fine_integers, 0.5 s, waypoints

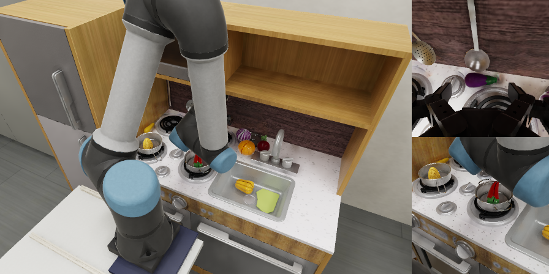R 521 33 69, 67 20 -72, 20 -98 -9, 85. Camera -283 -314 715, 69 33 -64, 43 -90 0
52096,3290,6925,-27658,-2377,-11006,8452

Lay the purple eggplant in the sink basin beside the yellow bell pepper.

55724,4309,2451,-27662,-2373,-11008,8463
